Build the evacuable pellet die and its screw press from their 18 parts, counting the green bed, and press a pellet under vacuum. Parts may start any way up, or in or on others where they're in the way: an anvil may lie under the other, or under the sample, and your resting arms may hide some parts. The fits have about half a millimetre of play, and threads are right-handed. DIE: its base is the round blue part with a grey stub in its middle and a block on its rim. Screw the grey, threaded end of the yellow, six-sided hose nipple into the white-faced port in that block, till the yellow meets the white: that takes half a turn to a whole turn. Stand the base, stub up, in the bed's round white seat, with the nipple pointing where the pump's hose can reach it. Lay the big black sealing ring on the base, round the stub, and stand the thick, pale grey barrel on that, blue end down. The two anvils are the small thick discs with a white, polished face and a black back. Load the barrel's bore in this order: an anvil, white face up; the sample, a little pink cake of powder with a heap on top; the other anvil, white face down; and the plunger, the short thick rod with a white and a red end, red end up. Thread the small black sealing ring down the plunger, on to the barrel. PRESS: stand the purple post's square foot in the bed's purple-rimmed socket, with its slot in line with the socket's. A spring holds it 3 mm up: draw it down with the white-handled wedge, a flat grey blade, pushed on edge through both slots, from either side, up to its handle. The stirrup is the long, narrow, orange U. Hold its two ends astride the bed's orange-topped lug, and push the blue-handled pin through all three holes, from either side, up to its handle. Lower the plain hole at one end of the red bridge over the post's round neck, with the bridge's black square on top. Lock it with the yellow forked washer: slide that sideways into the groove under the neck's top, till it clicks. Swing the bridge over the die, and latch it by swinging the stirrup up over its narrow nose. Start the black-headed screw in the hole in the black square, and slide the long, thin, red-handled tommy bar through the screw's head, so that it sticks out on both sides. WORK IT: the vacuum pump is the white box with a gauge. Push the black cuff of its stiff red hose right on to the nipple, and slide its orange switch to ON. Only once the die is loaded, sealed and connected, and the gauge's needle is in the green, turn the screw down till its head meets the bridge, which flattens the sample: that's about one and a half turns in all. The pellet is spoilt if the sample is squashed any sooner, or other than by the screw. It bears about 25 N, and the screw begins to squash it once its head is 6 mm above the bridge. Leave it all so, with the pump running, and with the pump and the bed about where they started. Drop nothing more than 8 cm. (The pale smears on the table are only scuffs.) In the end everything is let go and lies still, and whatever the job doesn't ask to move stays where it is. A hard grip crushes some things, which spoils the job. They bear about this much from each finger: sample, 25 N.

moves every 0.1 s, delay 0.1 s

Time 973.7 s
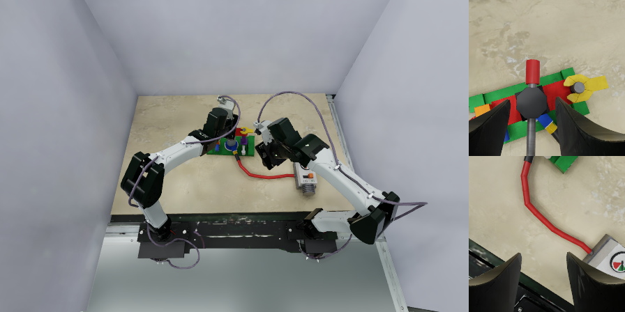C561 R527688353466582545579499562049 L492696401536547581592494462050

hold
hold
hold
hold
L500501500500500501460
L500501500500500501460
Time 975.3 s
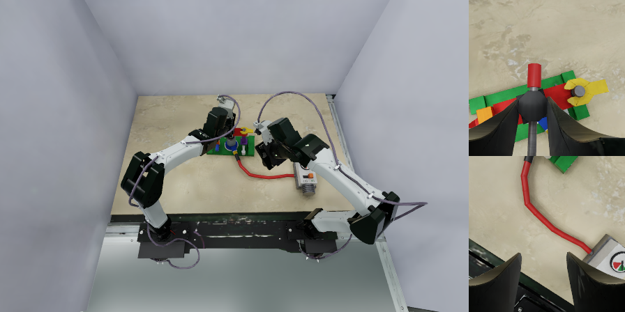C561 R527688353466582545579499562049 L492696402536546581593494463030

L503500498501519501490
L503501497502525502490
L504501495503528502490
L505501494504530502490
L505501494505531502490
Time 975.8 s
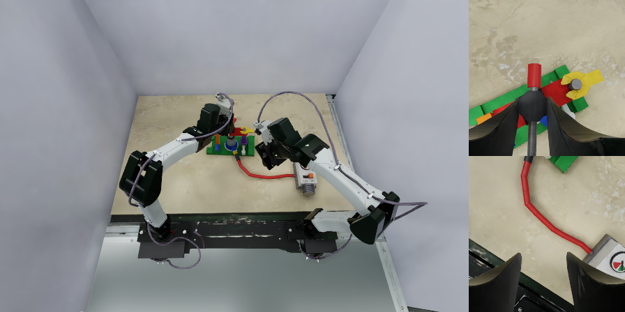C561 R527688353466582545579499562049 L492696402555546570581492442030

L505501495505531502490
L505501495505531502490
L505501495504531502490
L504502494504531503490
L504502494504532503490
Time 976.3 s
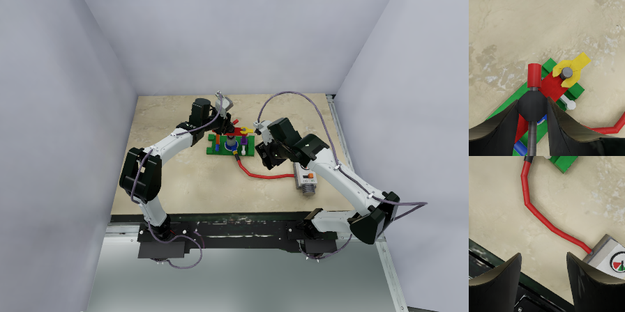C561 R527688353466582545579499562049 L493696402575544550558493419030

L504502494505532503490
L503503493505532502490
L502503492505531502490
L502503491505531502490
L501503492505530502490
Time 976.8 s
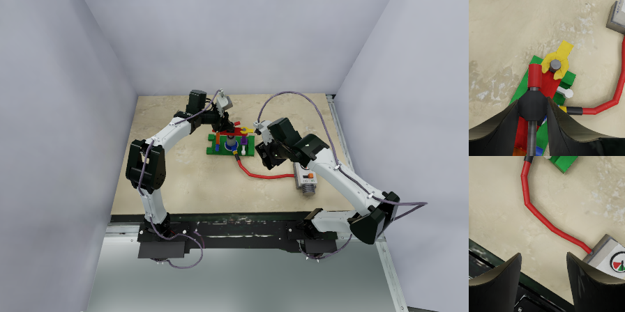C561 R527688353466582545579499562049 L494696402587544523528495404030

L500504491505529501490
L500504492505525500490
L499504492506522500490
L499504492505518500490
L499504493505516500490
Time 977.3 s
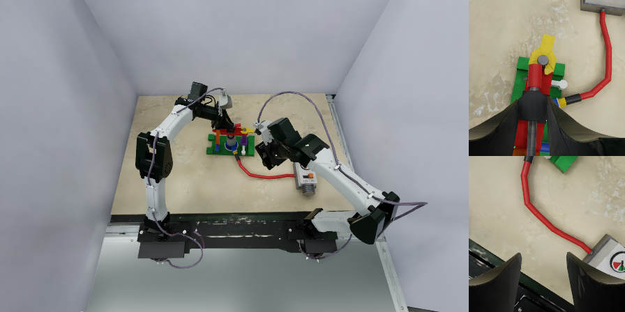C561 R527688353466583545579499562049 L494696401590544501502497400030

L499504494504513499490
L498504494503511499490
L498504495502509499490
L498504495502508499490
L498504495501507499490
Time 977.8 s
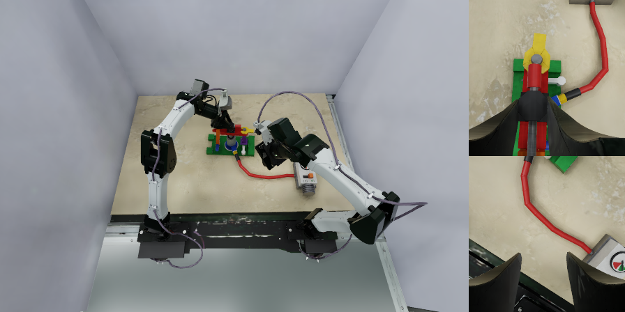C561 R527688353466583545579499562049 L494696400589545493492499400030

L498504496501506499490
L498504496500505499490
L498504496500504499490
L498504496500503499490
L498504497
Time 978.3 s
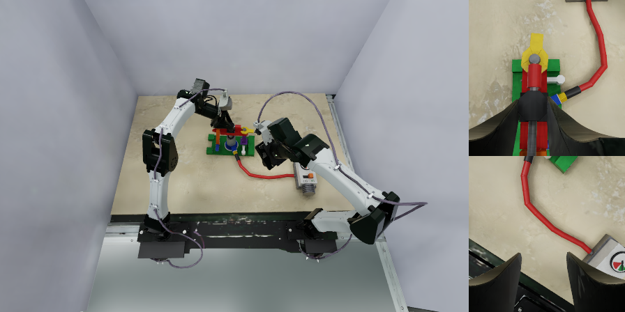C561 R527688353466583545579499562049 L494696400589545490489501401030

L498504497
L498504497
L498504497
L498504497
L498504497
L499504497
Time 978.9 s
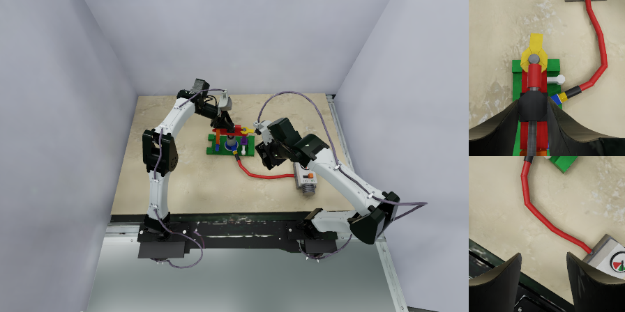C561 R527688353466583545579499562049 L494696400589545490488501401030

L499504497
L499504497
L499504497
L499502498499501500521
L500501499500500500521
L500501499500500500520
L501501497
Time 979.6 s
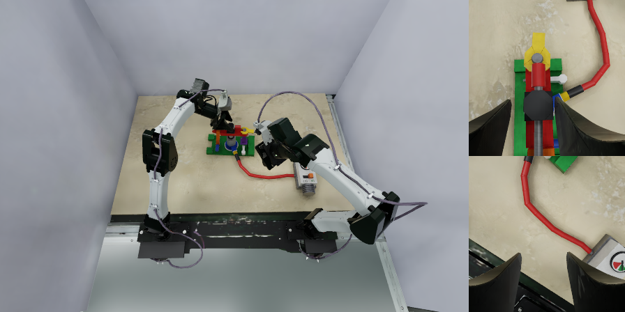C561 R527688353466583545579499562049 L494695401589545492489504401050

L501502493496501500500
L501502491495501500500
L501502491495501500500
L501502491495501500500
L501502491495501500500
L501502491495501500500
L501502491495501500500
L501502492496501500500
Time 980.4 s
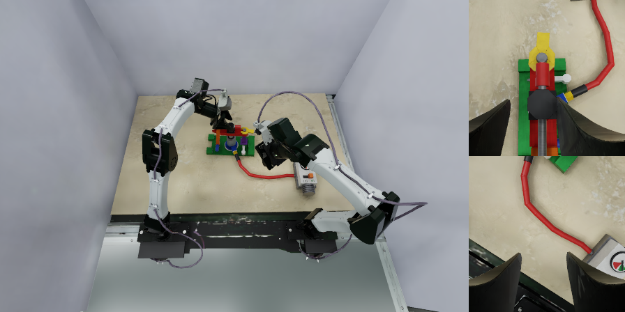C561 R527688353466583545579499562049 L494695401589545492489504401050

L501501493496501500500
L501501495
L501500496
L501500497
L501499498
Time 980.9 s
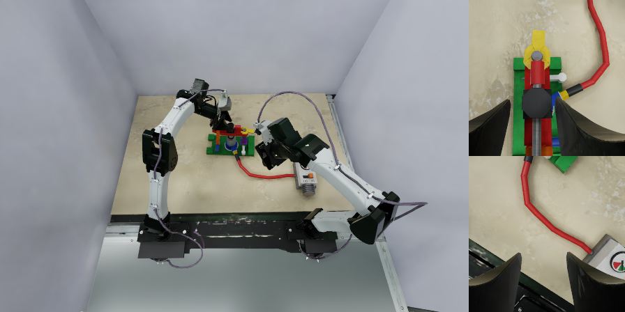C561 R527688353466583545579499562049 L494696400589545491489502401050

L501499498
L501499498
L502499498
L502499498
L502499498
L501499499
L501499499
hold
L501498499
L502498499
L501498499
R490498509499494502500 L494488500501499499500
R481496519498489504500 L487478502501496499500
R472493530499483506500 L478468500501493500500
R465487537501479509500 L470459500502490501500
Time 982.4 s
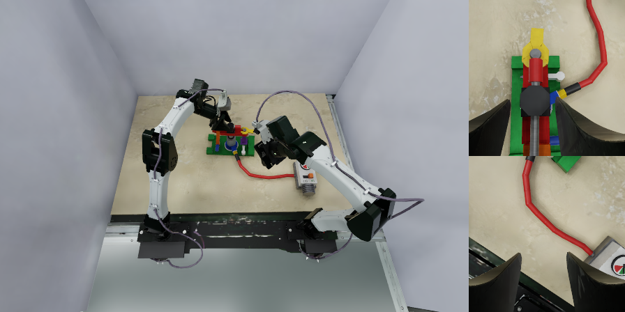C561 R525690356464585539576503565049 L491696401589546491490500400050

R466483533503479511500 L471456497503490501500
R466481533505479512500 L467455490503488503500
R467482534506478513500 L463462485501486506500
R468483534507479513500 L460472482498484507500
R469485538508478514500 L458479481496482508500
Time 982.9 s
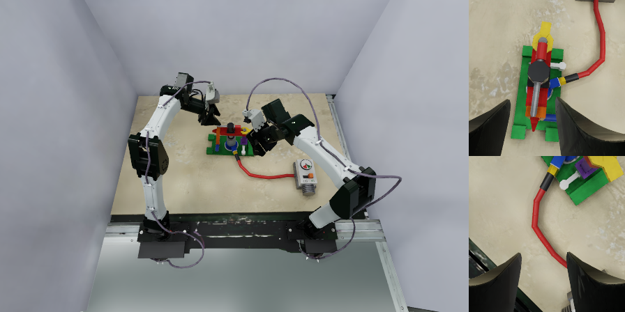C561 R516689368449581528561511579049 L479683399588548504504502400050

R469486538509478515500 L455483481495480509500
R471485537509479515500 L459486482496481508500
R473486538510479516500 L459486480497480508500
R474486539511478516500 L459488477497479508500
R476486535511480516500 L463490479498481507500
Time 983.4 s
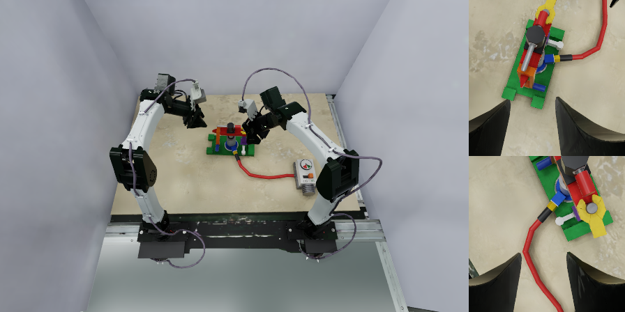C561 R509690382434573519543515589049 L464679392581555519525496403050

R478487535512481516500 L462490479499479507500
R480488533512481516500 L462492479499478507500
R482487529512483515500 L466496480499480506500
R481489525512485514500 L465496479499479506500
R480491519511487512500 L464498478500478506500
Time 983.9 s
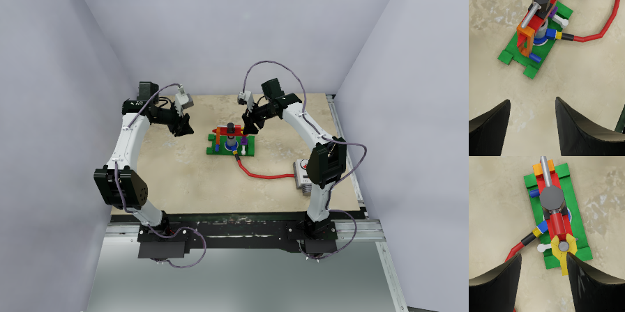C561 R505692394423562513527513595049 L451677383571561534546495411050

R480490515510489510500 L469500480499480505500
R479489513509491509500 L467501478500479505500
R479491509508493507500 L467502477500477505500
R481490506507494506500 L471506480500480505500
R480491504506494506500 L470507478500478505500
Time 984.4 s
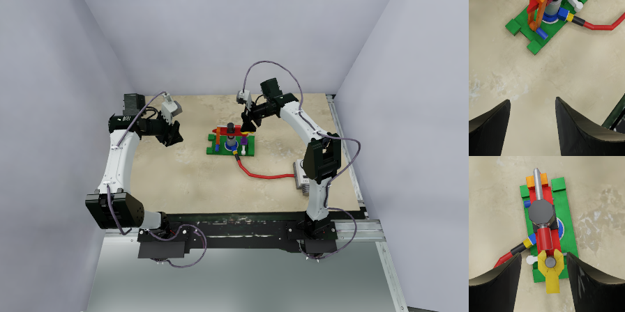C561 R502694398419558512521510597049 L440678373559566546566494425050

R479492502505494505500 L469508478501477505500
R481492501505495505500 L473510481500479504500
R481491501504495505500 L473509481501478504500
R483490501504496505500 L475508484501480504500
R485491501504496504500 L478510487501482503500
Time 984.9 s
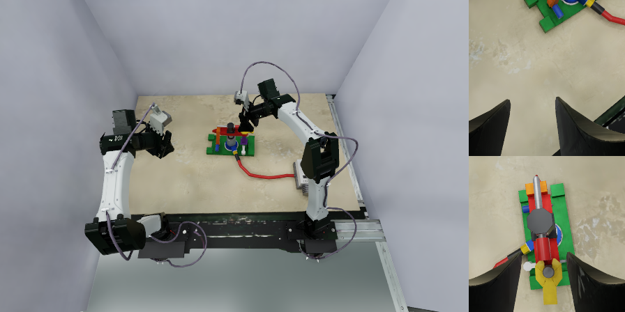C561 R499694398419557511519508598049 L432681363546569556580496440050

R485492501503496504500 L479509489501483503500
R485493500503496504500 L482509491502485503500
R485493500503496504500 L485509494502487503500
R486492500503496504500 L485507495502488503500
R487491500503497504500 L486505497502489502500
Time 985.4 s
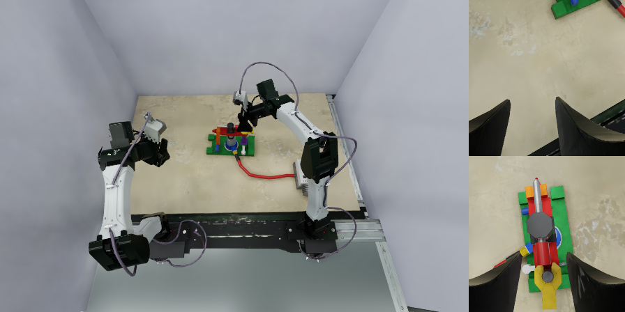C561 R498695399418556511518507598049 L427684358536570561588496452050

R488492499502497504500 L487505498502490502500
R488492499502497504500 L488506498502490502500
R489492499502497503500 L489505498503491503500
R489493498501497503500 L489505499503491503500
R489493498501497503500 L489504500503492503500
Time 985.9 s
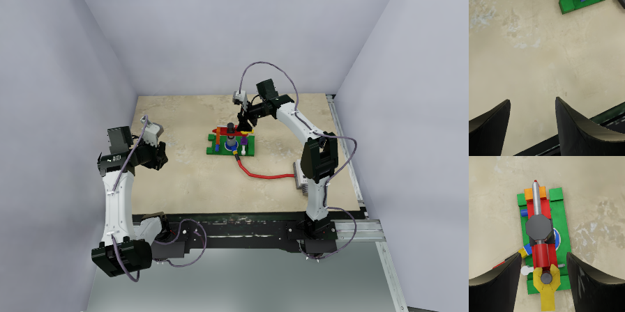C561 R498694399418556512518506598049 L425686355532571563591497458050

R489493498501497503500 L490503501503492502500
R489493498501497503500 L491503502503493502500
R489493498501497503500 L492503502503494502500
R490493498501497503500 L492502503503495502500
R493492499502498503500 L493501504503495502500
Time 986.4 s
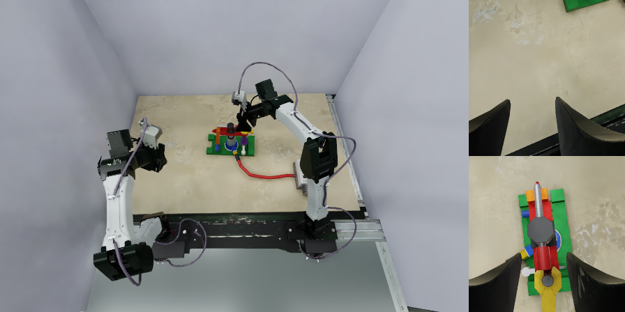C561 R496694399417555510517506598049 L424686354529571564592497461050

R496493501502499502500 L493501505503496502500
R498495501 L494501505503496502500
R499495501 L494501505503496502500
R499495501 L494501505503496502500
R499495501 L494501504503496502500
R499495501 L494501504503496502500
R499495501 L494501504503496502500
R499495501 L494501504503496502500
R499495501 L494501504503496503500
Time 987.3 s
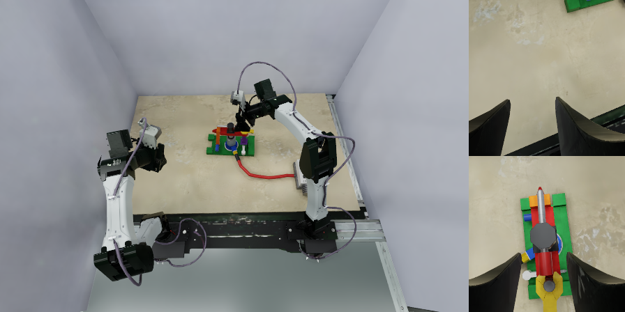C561 R495694398417555510516506599049 L424686354529570565593497462050

R499495501 L495501504502497502500
R499496501 L496500504502498502500
R499497500 L496500503
R500498500 L497500503
L498501502
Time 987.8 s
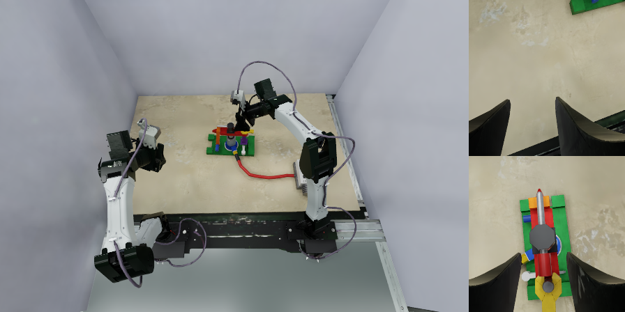C561 R495693399417554511516505599049 L423686355527570566593499464050

L498501502
R500498499 L498501502
L498501502
L498501502
L498501502
L498501502
L498501502
L498501502
L499501501
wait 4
R496501500501498501500
R492504500502497501500
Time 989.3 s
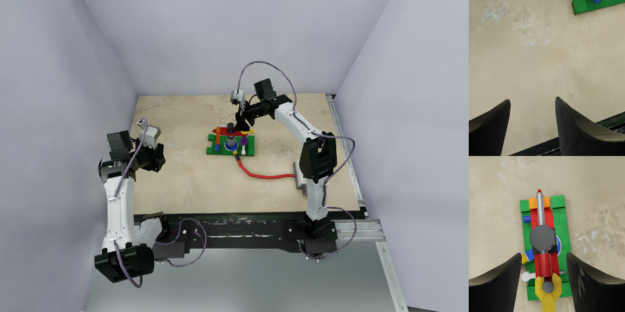C561 R495693399416554510516505599049 L423687355525570567594499465050

R491504501502497500500
R490506502503497500500
R491509503503497500500
R493511504502498499500
R494513505502498499500
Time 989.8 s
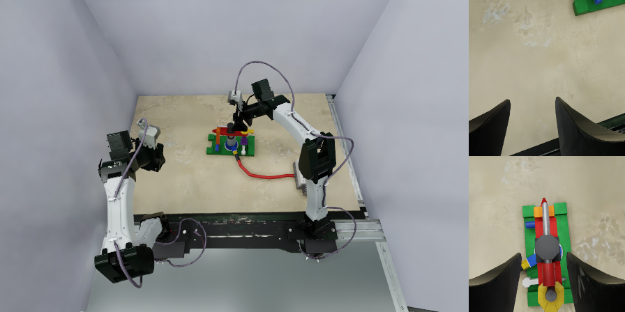C561 R492692398415552510513503599049 L422687355525570567594500465050

R494515504502498499500
R494516505502498499500
R494516505502498499500
R495517504501498498500
R496518504501498498500
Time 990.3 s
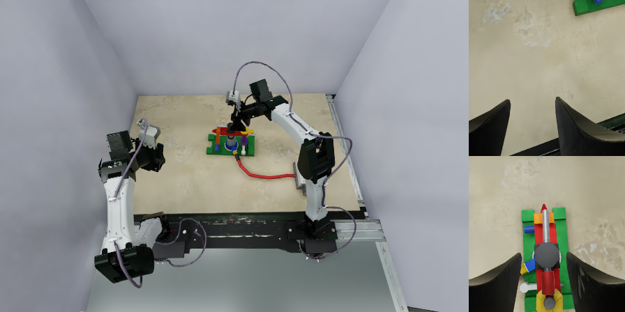C561 R490692398415551509511501599049 L422687355525570567594500465050

R497517503
R499515504
R500514504
R500514504
R500514504
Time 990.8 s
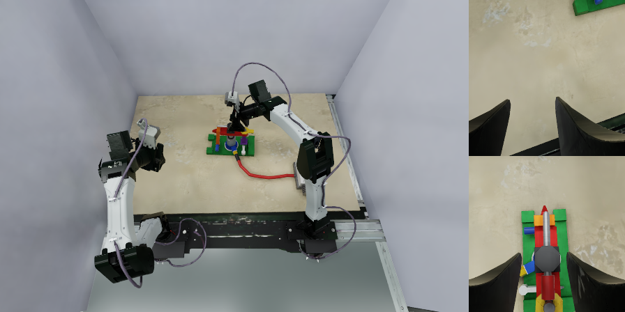C561 R489693398415551509510500599049 L422687355525570567594500465050

R500514504
R500514504
R500514504
R500514503
R500513503
R501508502
R501504502
R501503502
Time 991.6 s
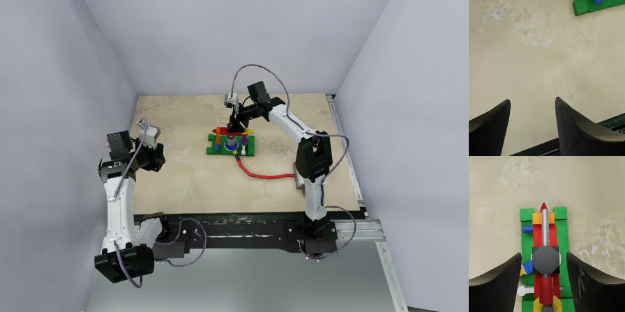C561 R489695399415552508510500600049 L422687355525570567594500465050

R501504501
R501503502
R501503501
R501503501
R501504501
R501504501
R501504501
R501503501
R501504501
R501504501
R501504501
R501504501
R501504501
R501503501
R501504501
R501503500
R501502500
R501502500
R501502501
R501502500500500499460
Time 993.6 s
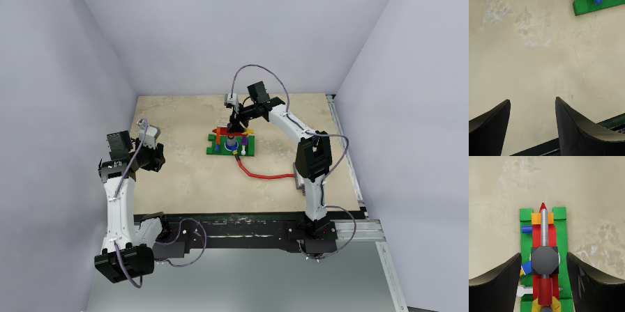C561 R488696399415552508509500600049 L422687355525570567594500465050

R501502500499500499460
R501502500499500499461
R502502500499500499471
R502502500499500499471
R502502500499501499471
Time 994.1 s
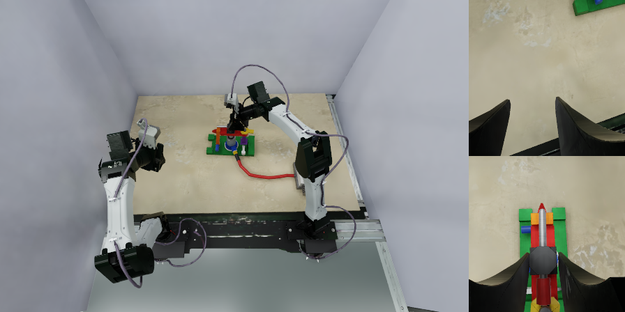C561 R488696399415552508509499600030 L422687355525570567594500465050

R502502500
R502502500
R502502500
R502502500
R502502500
R502502500
R502502500
R502502500
R501502499
R501502499
R501502500
R501502500
R501502500
R501501500499506500490
R502500501500513500490
R502500501500520500490
R502500501501525499490
R501500503501528499490
R502500504500530500490
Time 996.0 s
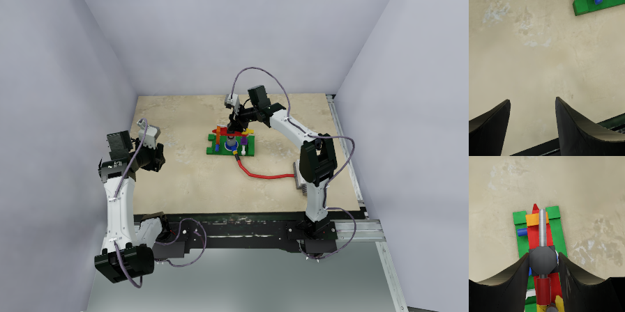C561 R488696399418551524527498596030 L422687355525570567594500465050

R503500505499531500490
R504501505499532500490
R505501504499532501490
R506501503500532501490
R506501502500532501490
